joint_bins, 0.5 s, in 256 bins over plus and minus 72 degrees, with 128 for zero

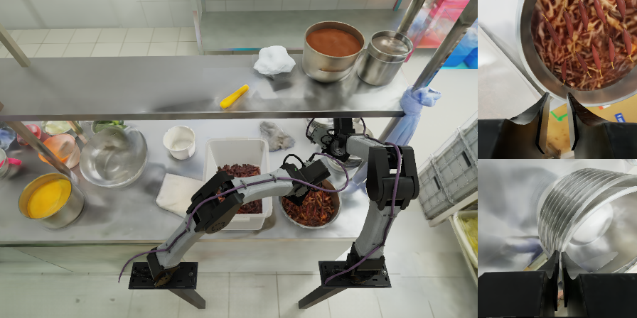R joints 1 113 70 -18 7 -59, 441 -344 147, 47 -11 -87, 73 -50 46, 3. L joints -62 132 105 -42 -15 -22, 257 -131 156, 39 -20 -90, -60 -80 -8, 23. Camera -171 48 1087, 54 1 -84, 0 -100 -2

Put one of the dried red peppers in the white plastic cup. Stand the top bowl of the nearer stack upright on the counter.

128 128 128 128 128 128 0 128 130 125 133 129 130 70
